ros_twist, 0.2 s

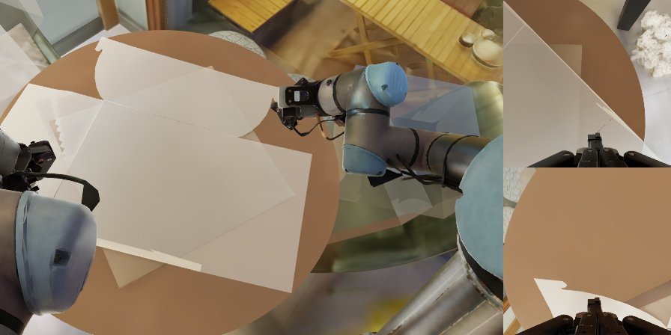R 624 -308 73, 51 26 -82, -71 66 -24, 0. L 490 195 236, 10 -7 -99, -18 98 -8, 0. Camera 217 52 751, 36 -31 -88, -36 -91 18

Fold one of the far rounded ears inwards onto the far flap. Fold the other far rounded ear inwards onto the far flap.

right_twist: {linear: {x: -0.002, y: 0.006, z: 0.004}, angular: {x: 0.00, y: 0.00, z: -0.01}}
right_gripper: {position: 0.000}
left_twist: {linear: {x: 0.000, y: 0.000, z: 0.000}, angular: {x: 0.00, y: 0.00, z: 0.00}}
left_gripper: {position: 0.000}
